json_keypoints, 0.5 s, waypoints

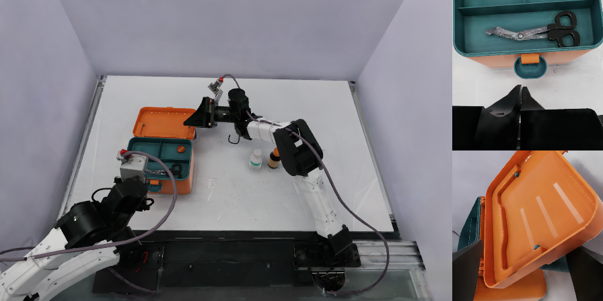R 447 135 110, 17 98 -13, 55 -20 -81, 85. L 154 251 179, 83 -10 -54, -12 -99 0, 0. Camera -185 39 940, 52 -3 -85, -1 -100 3
{"right": {"points": [426.5, 17.5, 125.9, 418.3, 145.3, 153.2, 475.7, 124.0, 67.6]}, "left": {"points": [54.0, 262.5, 243.8, 152.9, 240.9, 178.6, 155.3, 260.8, 178.6]}}

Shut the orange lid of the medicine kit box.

{"right": {"points": [432.4, 25.3, 178.4, 419.9, 154.7, 195.3, 491.2, 127.8, 121.6]}, "left": {"points": [53.6, 262.0, 244.0, 152.4, 238.9, 179.0, 155.0, 258.7, 179.0]}}
